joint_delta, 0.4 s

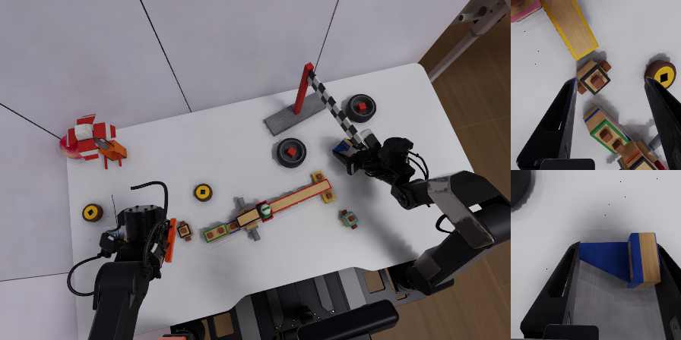R joints 5 109 -28 -51 19 -8, 402 -237 29, 75 39 -53, 43 -90 -5, 50. L joints -14 86 -68 47 12 -73, 278 301 132, 39 10 -92, 83 -47 30, 52. Camera 177 86 823, 27 -7 -96, -26 -97 0

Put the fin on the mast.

R438385562551615531484 L416443573416550536502
